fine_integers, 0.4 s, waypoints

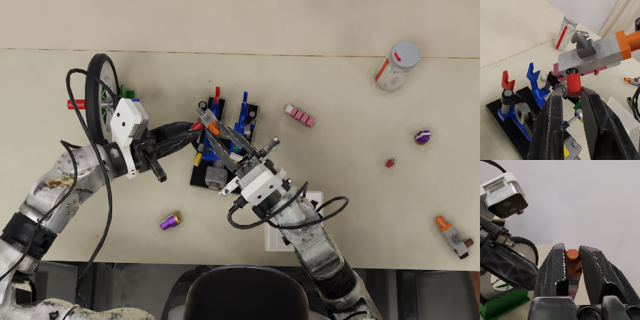R 293 52 227, 67 70 25, 65 -72 25, 12. L 306 94 179, 48 -84 -26, -77 -54 35, 10. Camera 72 8 938, 25 1 -97, 5 -100 0
29256,5203,22733,-14606,-8665,-21173,1173,30597,9380,17872,18900,-6737,11670,1025

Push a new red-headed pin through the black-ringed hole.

29248,5228,22685,-14626,-8673,-21141,0,31100,8771,18024,18889,-6733,11695,0
